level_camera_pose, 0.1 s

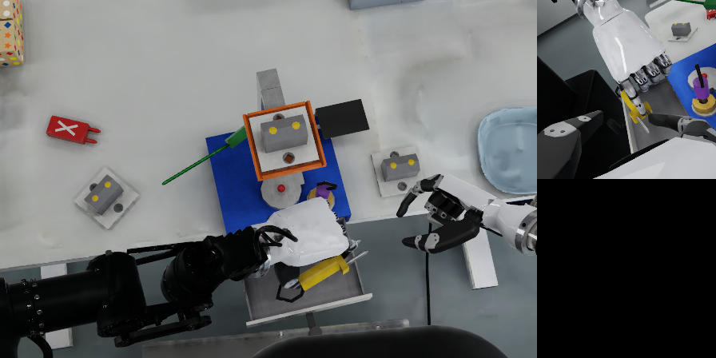R 177 983 230, -92 33 -22, -6 44 90, 40, tips -15 114 193, -15 180 201, -26 128 150, -48 134 144, -69 139 137. L 74 1076 191, 27 87 -41, 85 -2 52, 69, tips 57 111 194, 58 200 201, 60 136 146, 80 139 136, 101 145 128. Camera 1181, 0 96 29, 100 0 0
R544746307408533478494544590040t500500500i500500500m500500500r500500500l500500500 L519769298527587459585498552069t500500500i500500500m500500500r500500500l500500500

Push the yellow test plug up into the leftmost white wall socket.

R544747306406530481498549587039 L521766298533585459581497559051
